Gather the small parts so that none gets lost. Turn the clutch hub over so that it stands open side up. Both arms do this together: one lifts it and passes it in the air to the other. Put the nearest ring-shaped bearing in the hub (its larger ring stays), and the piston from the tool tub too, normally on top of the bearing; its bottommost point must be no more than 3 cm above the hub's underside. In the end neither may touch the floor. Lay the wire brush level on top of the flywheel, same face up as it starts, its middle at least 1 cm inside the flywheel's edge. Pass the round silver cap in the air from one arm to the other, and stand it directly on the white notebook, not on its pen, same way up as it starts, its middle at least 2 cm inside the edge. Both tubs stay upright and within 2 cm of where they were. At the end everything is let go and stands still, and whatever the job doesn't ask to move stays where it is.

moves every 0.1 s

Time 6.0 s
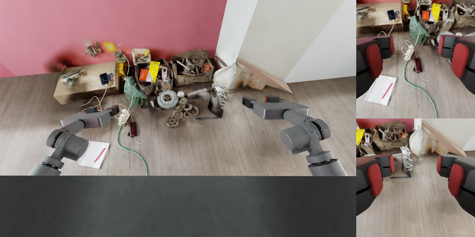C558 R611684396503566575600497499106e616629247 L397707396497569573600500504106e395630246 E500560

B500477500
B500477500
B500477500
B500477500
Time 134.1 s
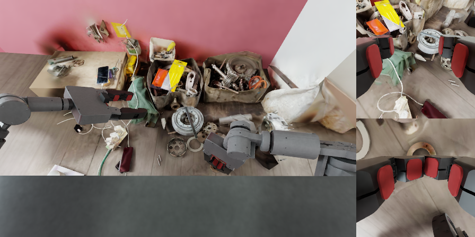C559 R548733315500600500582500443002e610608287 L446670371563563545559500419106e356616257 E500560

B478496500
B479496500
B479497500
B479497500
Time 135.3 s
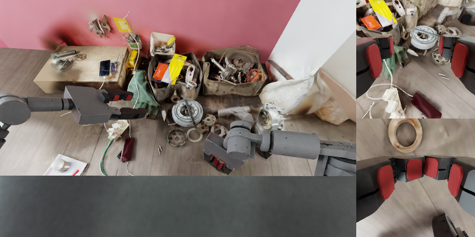C560 R550737310500600500582500443002e613612282 L449673367563563545558500419106e358619254 E500560

B489496500
B493496500
B496496500
hold
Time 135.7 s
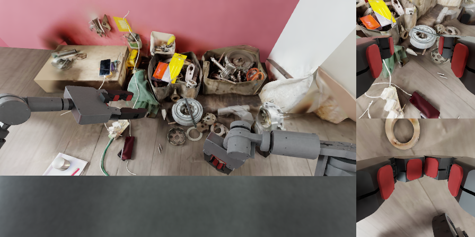C560 R551737311500600500582500443002e614611283 L449673368563563545558500419106e358619254 E500560

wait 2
R500488505499506503540
R500476509498511507540
R502475513497518512540
R504479513496522515540
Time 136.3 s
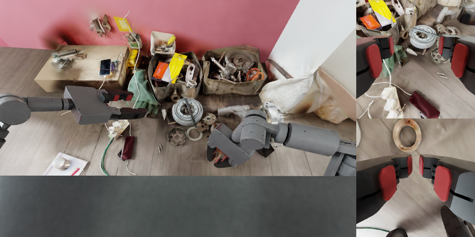C560 R550728315486599498569508428056e624610280 L449673368563563545558500419106e358619254 E500560

R506488512496524516540
R506495510496524516527
R506500508496524516523
R506501508496524516513
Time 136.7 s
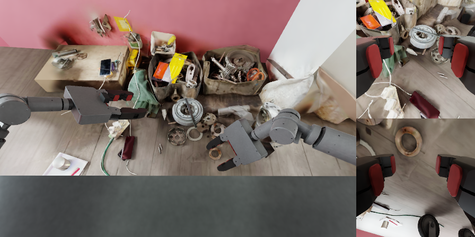C560 R552726319466594500541516410105e639611270 L449673368563563545558500419106e358619254 E500560

R505503507496524517500
R505505506495524517500
R505504508496524516500
R506504507496525516500
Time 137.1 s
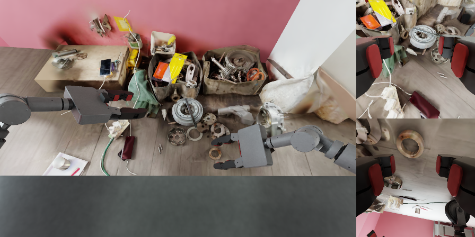C560 R553727322443581513498514401105e649613252 L449673368563563545558500419106e358619254 E500560

R506505506495524516500
R506505507496524516500
R503503506497520514500e494511467
R504504503496517512500
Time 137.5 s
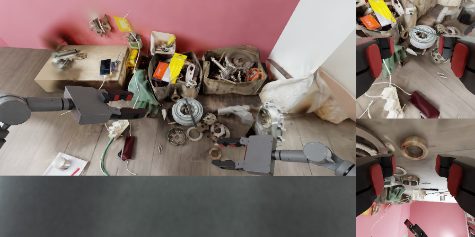C560 R556729325434569529465505407105e649616238 L449673368563563545558500419106e358619254 E500560

R502504500497512509500
R501502502498509507500
R500500501499505503500
hold
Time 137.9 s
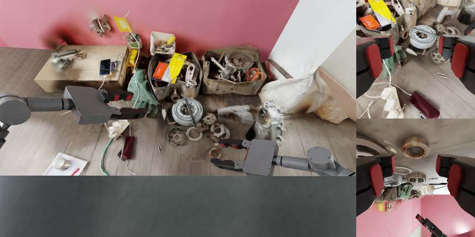C560 R556729326432564535454499411106e647619233 L449673368563563545558500419106e358619254 E500560

hold
hold
hold
hold
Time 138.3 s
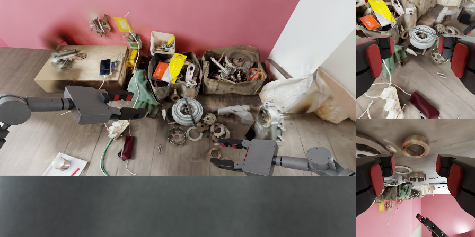C560 R556729327432564535454499411105e647619233 L449673368563563545558500419106e358619254 E500560

hold
hold
hold
hold
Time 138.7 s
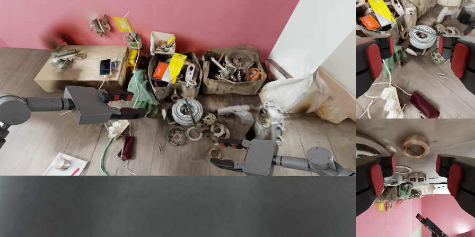C560 R556729327432564535454499411105e647619233 L449673368563563545558500419106e358619254 E500560

hold
hold
hold
hold
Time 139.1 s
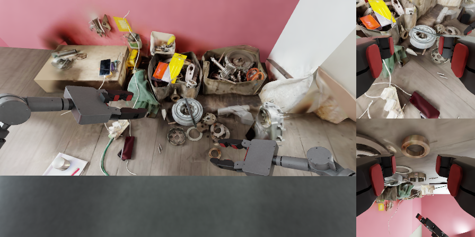C560 R556729327432564535454499411105e647619233 L449673368563563545558500419106e358619254 E500560

hold
hold
hold
hold
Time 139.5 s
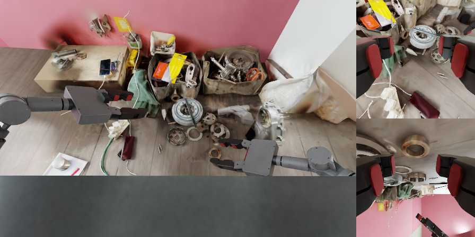C560 R556729327432564535454499411106e647619233 L449673368563563545558500419106e358619254 E500560

hold
hold
hold
hold
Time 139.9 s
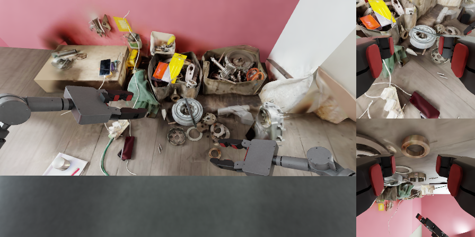C560 R556729327432564535454499411105e647619233 L449673368563563545558500419106e358619254 E500560

hold
hold
hold
hold
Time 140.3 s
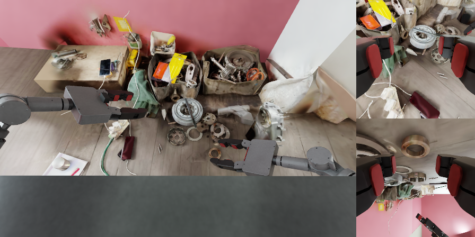C560 R556729327432564535454499411105e647619233 L449673368563563545558500419106e358619254 E500560

hold
hold
hold
hold
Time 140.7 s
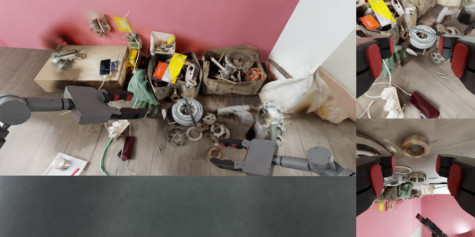C560 R556729327432564535454499411106e647619233 L449673368563563545558500419106e358619254 E500560

hold
hold
hold
hold
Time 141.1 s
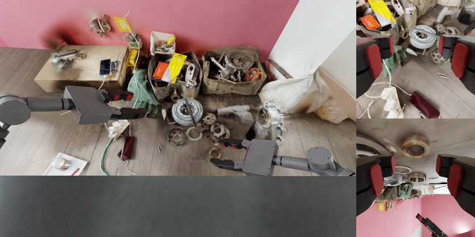C560 R556729327432564535454499411105e647619233 L449673368563563545558500419106e358619254 E500560

hold
hold
hold
hold
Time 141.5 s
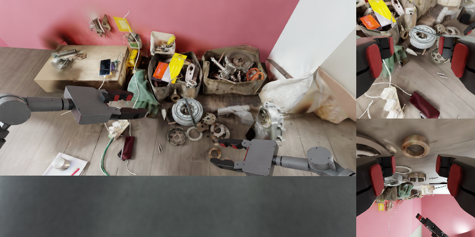C560 R556729327432564535454499411105e647619233 L449673368563563545558500419106e358619254 E500560

hold
hold
hold
hold
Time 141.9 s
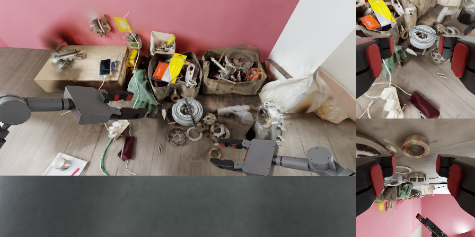C560 R556729327432564535454499411105e647619233 L449673368563563545558500419106e358619254 E500560

hold
hold
hold
hold
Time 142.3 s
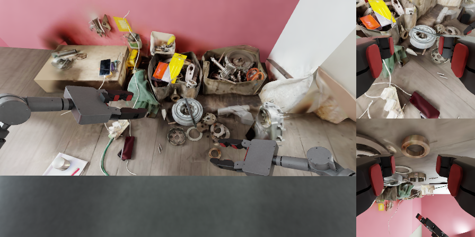C560 R556729327432564535454499411105e647619233 L449673368563563545558500419106e358619254 E500560

hold
hold
hold
hold
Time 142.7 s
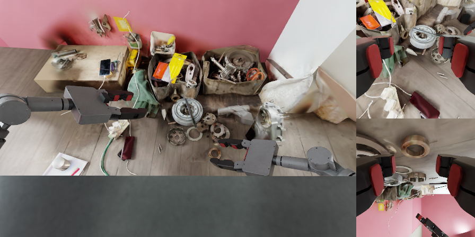C560 R556729327432564535454499411105e647619233 L449673368563563545558500419106e358619254 E500560

hold
hold
hold
hold
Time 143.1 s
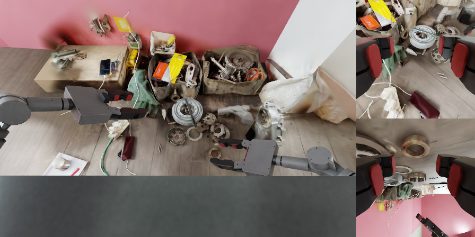C560 R556729327432564535454499411106e647619233 L449673368563563545558500419106e358619254 E500560

hold
hold
hold
hold
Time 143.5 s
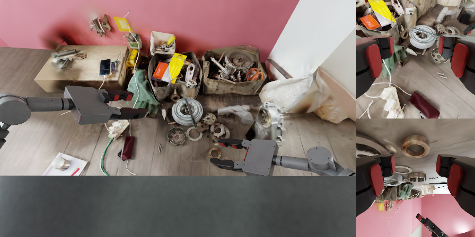C560 R556729327432564535454499411105e647619233 L449673368563563545558500419106e358619254 E500560

hold
hold
hold
hold
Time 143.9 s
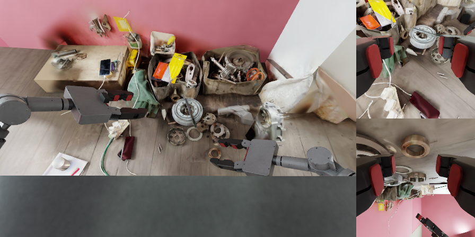C560 R556729327432564535454499411104e647619233 L449673368563563545558500419106e358619254 E500560

hold
hold
hold
hold
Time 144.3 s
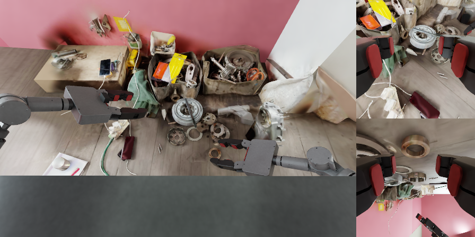C560 R556729327432564535454499411105e647619233 L449673368563563545558500419106e358619254 E500560

hold
hold
hold
hold
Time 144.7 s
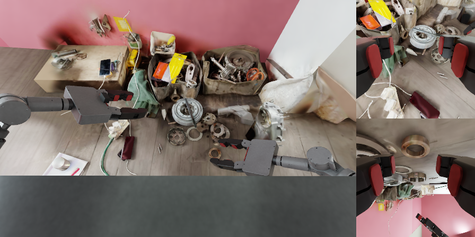C560 R556729327432564535454499411106e647619233 L449673368563563545558500419106e358619254 E500560

hold
hold
hold
hold
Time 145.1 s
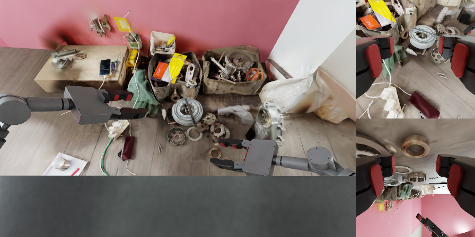C560 R556729327432564535454499411105e647619233 L449673368563563545558500419106e358619254 E500560

hold
hold
hold
hold
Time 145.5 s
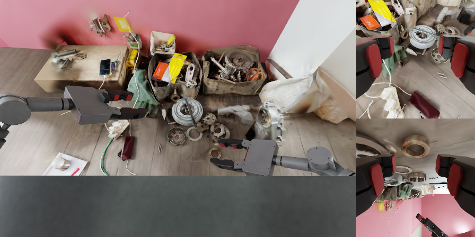C560 R556729327432564535454499411105e647619233 L449673368563563545558500419106e358619254 E500560

hold
hold
hold
hold
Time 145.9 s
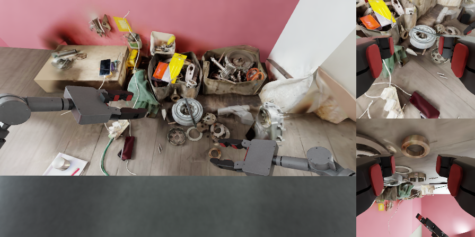C560 R556729327432564535454499411106e647619233 L449673368563563545558500419106e358619254 E500560

hold
hold
hold
hold
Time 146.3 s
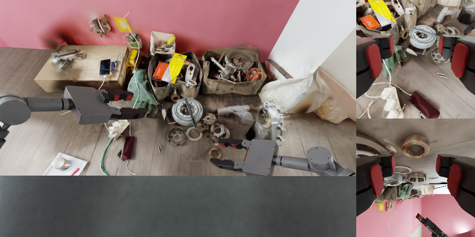C560 R556729327432564535454499411105e647619233 L449673368563563545558500419106e358619254 E500560

hold
hold
hold
hold
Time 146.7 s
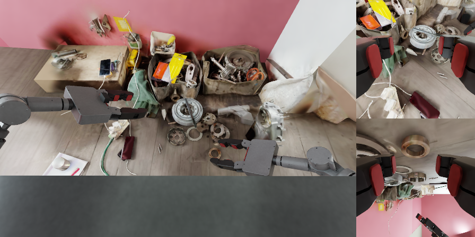C560 R556729327432564535454499411105e647619233 L449673368563563545558500419106e358619254 E500560

hold
hold
hold
hold
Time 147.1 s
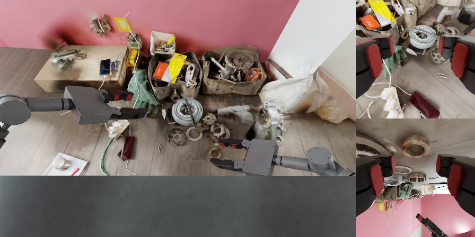C560 R556729327432564535454499411106e647619233 L449673368563563545558500419106e358619254 E500560

hold
hold
hold
hold
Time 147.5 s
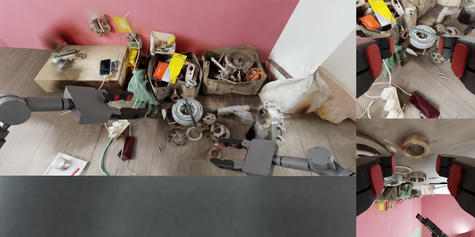C560 R556729327432564535454499411106e647619233 L449673368563563545558500419106e358619254 E500560

hold
hold
hold
hold
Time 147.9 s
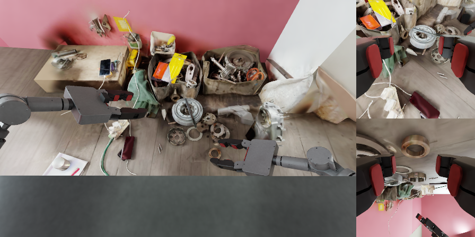C560 R556729327432564535454499411105e647619233 L449673368563563545558500419106e358619254 E500560

hold
hold
hold
hold
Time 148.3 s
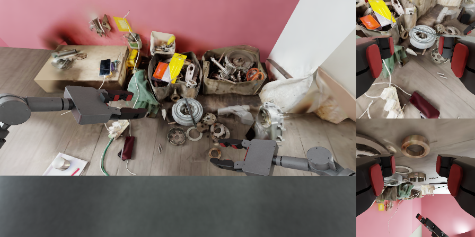C560 R556729327432564535454499411106e647619233 L449673368563563545558500419106e358619254 E500560

hold
hold
hold
R499501500
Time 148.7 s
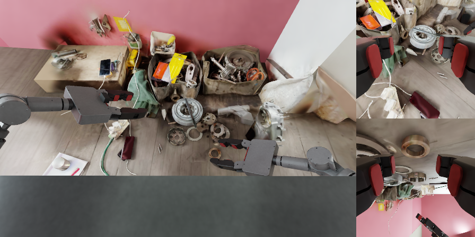C560 R556729327432564535454499411105e647619233 L449673368563563545558500419106e358619254 E500560

R498502500
R497502501
R498503501
R499502500
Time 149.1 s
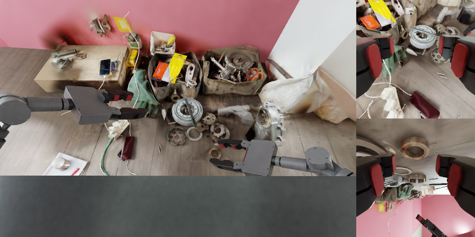C560 R556731327432564535454499411104e646619234 L449673368563563545558500419106e358619254 E500560

R498501500
R498502500
R498503501
R498503501
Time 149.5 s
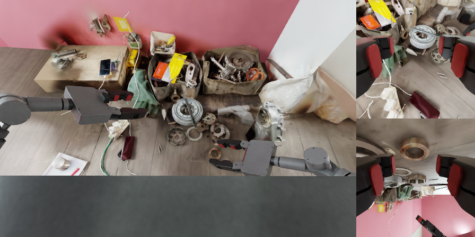C560 R555732327432565535454499411106e645620234 L449673368563563545558500419106e358619254 E500560

R498501500
R499501500
R498502500501499500500
R498502501
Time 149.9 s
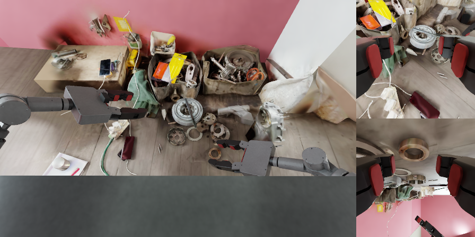C560 R554733327432564535455500411106e644621234 L449673368563563545558500419106e358619254 E500560

R497502501
R498501500
R499502500
R498502501
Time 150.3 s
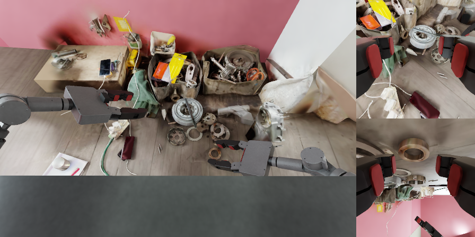C560 R554734327432564535455500411104e643621235 L449673368563563545558500419106e358619254 E500560

R497503501
R498502501
R499502500
R499502500
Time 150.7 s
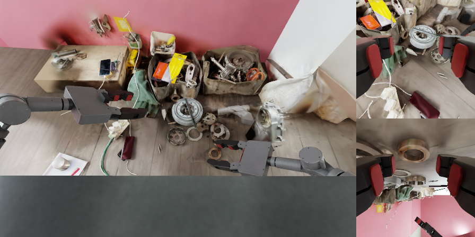C560 R553735327432564535455500411106e642622235 L449673368563563545558500419106e358619254 E500560

hold
R500501500
R500501500
R500501500
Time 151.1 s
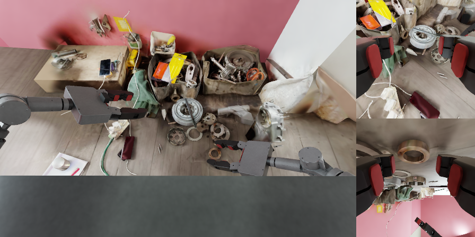C560 R553735327432564535455500411105e642622236 L449673368563563545558500419106e358619254 E500560

R500501500
R500501500
R500501500
R500501500
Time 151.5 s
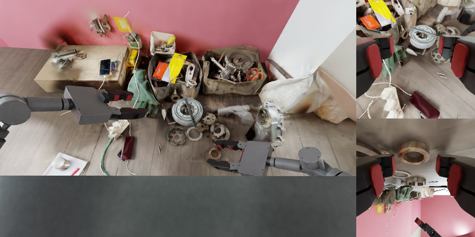C560 R553736327432564535455500411105e641622236 L449673368563563545558500419106e358619254 E500560

R499501500
R500501500
R500502500
hold
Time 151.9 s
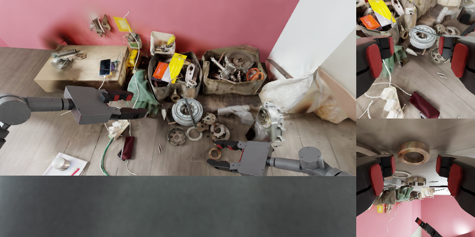C560 R553736327432564535454500411106e641623236 L449673368563563545558500419106e358619254 E500560

R500501500
R500500500
R500500500
R500499500
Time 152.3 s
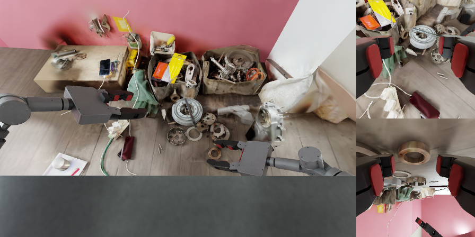C560 R553736328431564535454500411106e641623236 L449673368563563545558500419106e358619254 E500560

R501498499
hold
hold
hold
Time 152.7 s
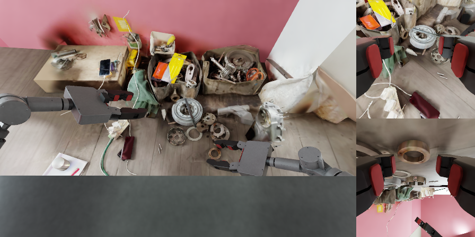C560 R552736328431564535455500411104e641623236 L449673368563563545558500419106e358619254 E500560

hold
hold
hold
hold
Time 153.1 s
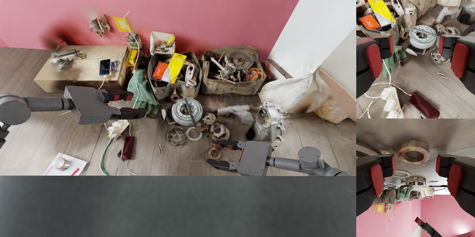C560 R552736328431564535455500411105e641623236 L449673368563563545558500419106e358619254 E500560

hold
hold
hold
hold
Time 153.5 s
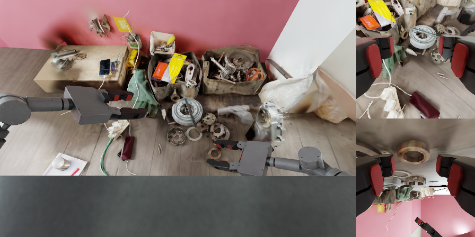C560 R552736327431564535455500411106e641623236 L449673368563563545558500419106e358619254 E500560

hold
hold
hold
hold
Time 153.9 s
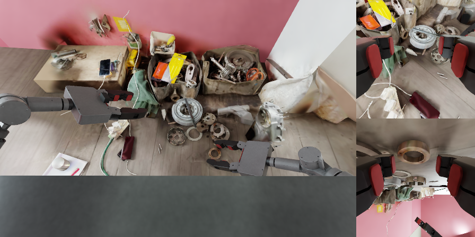C560 R552736327431564535455500411105e641623236 L449673368563563545558500419106e358619254 E500560

hold
hold
hold
hold
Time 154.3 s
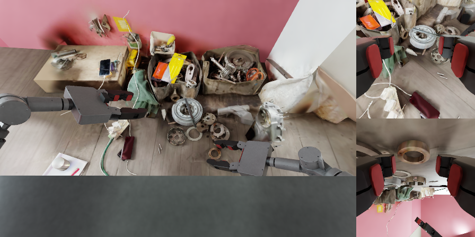C560 R552736327431564535455500411105e641623236 L449673368563563545558500419106e358619254 E500560

hold
hold
hold
hold
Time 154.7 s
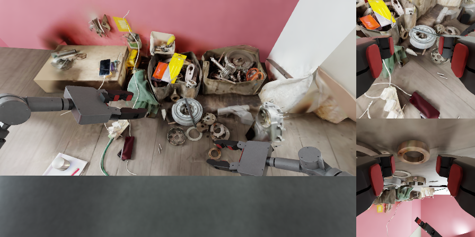C560 R552736327431564535455500411106e641623236 L449673368563563545558500419106e358619254 E500560

hold
hold
hold
hold
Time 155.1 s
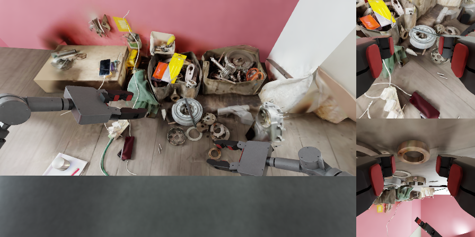C560 R552736327431564535455500411105e641623236 L449673368563563545558500419106e358619254 E500560

hold
hold
hold
hold
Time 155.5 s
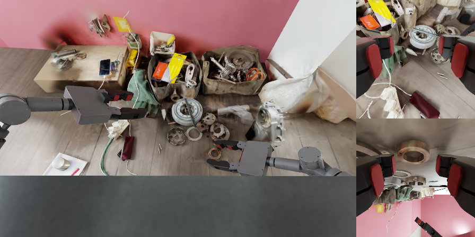C560 R552736327431564535455500411105e641623236 L449673368563563545558500419106e358619254 E500560

hold
hold
hold
hold
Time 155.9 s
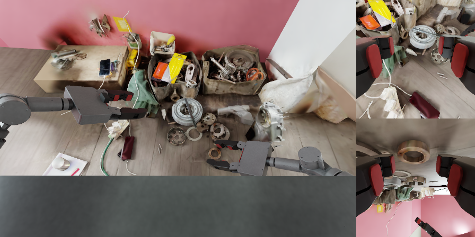C560 R552736327431564535455500411106e641623236 L449673368563563545558500419106e358619254 E500560

hold
hold
hold
hold
